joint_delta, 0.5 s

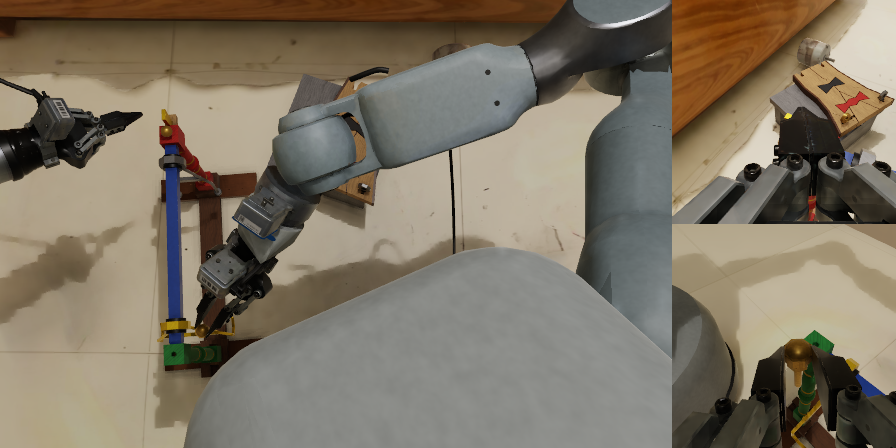R joints 7 56 -68 113 44 -15 -37, 197 160 401, -39 74 -55, 88 48 3, 18. L joints 0 -33 56 -70 -59 -13 59, 530 143 382, 13 -90 -41, -99 -14 0, 0. Camera 93 13 1203, 20 -9 -98, -41 -91 0

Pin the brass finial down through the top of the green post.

R465562506463517488543482
